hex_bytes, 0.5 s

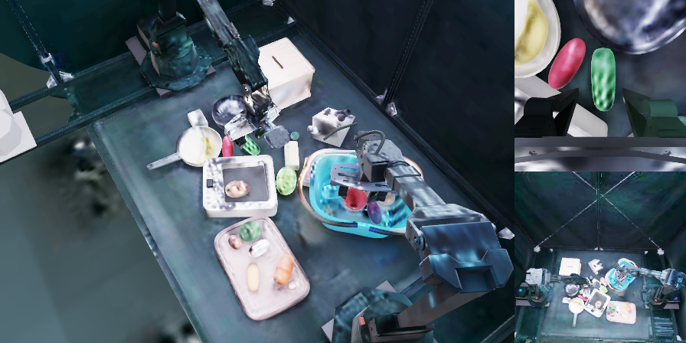R 236 884 462, 1 100 7, -99 0 14, 50. L -21 917 648, -8 99 -6, 76 10 64, 55. Camera 957, 0 86 52, 100 0 0

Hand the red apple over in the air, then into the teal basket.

8147FD889800800800DC480780C896800800800000
